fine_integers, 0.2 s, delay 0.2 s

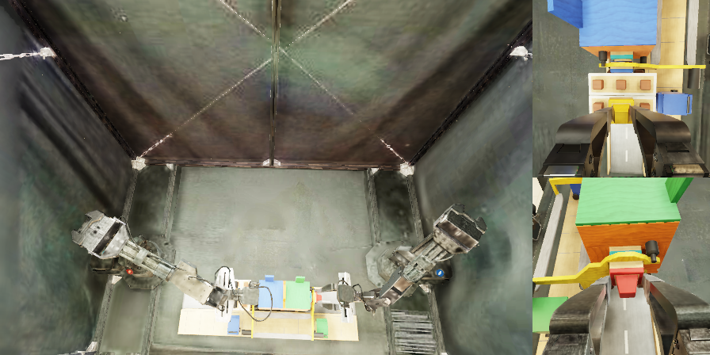R -122 -167 114, 1 87 -49, 100 -1 0, 30. L -123 111 159, 8 -29 -95, -100 1 -9, 20. Camera -224 7 1240, 44 1 -90, 3 -100 0
-12202,-16698,11400,-15804,-15678,-9315,3037,-12327,11063,15949,20773,-21167,4081,1958

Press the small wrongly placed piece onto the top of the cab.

-11727,-17149,10576,-16065,-15861,-9225,0,-12367,10691,16213,20958,-21022,2105,0
